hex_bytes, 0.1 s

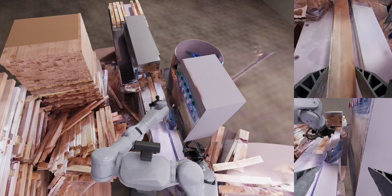R 320 1093 348, -20 26 94, 98 2 20, 78. L 105 1201 734, -14 73 67, 98 0 20, 40. Camera 1227, 2 84 54, 100 -2 0

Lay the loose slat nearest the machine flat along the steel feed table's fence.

80080080080080080000080C803813800800800FFF
